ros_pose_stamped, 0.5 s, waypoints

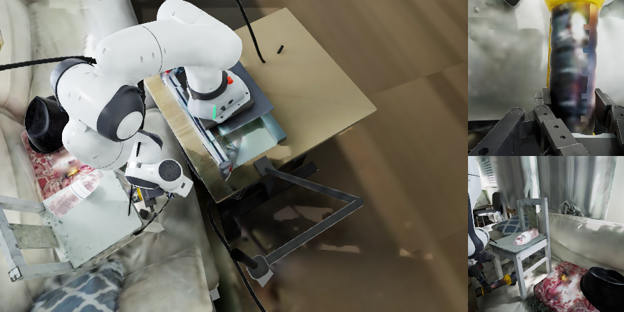R 274 99 98, 13 -26 -96, -21 -95 23, 45. Camera 243 591 1358, -20 -34 -92, -86 51 0
pose: {position: {x: 0.2740, y: 0.0990, z: 0.0976}, orientation: {x: 0.984, y: -0.096, z: 0.080, w: 0.125}}
gripper: {position: 0.0449}

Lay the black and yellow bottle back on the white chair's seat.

pose: {position: {x: 0.2363, y: 0.1583, z: 0.2514}, orientation: {x: 0.917, y: -0.351, z: 0.117, w: 0.148}}
gripper: {position: 0.0055}
